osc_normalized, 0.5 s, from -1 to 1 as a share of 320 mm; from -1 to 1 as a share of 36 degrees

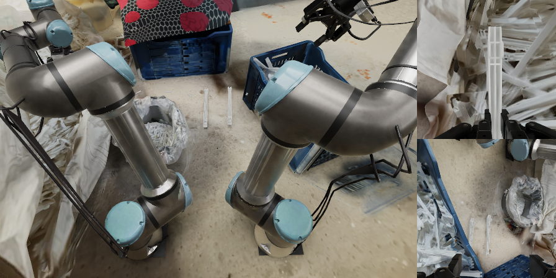R 490 -302 457, 0 58 -82, 0 82 58, 88. L 630 578 179, -3 11 -99, -27 95 12, 15. Camera -172 16 934, 53 -2 -85, -2 -100 1

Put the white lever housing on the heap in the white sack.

[0.000, 0.000, 0.000, 0.000, 0.000, 0.000, -1.00, -0.003, 0.015, -0.021, 0.007, -0.003, 0.009, 0.99]
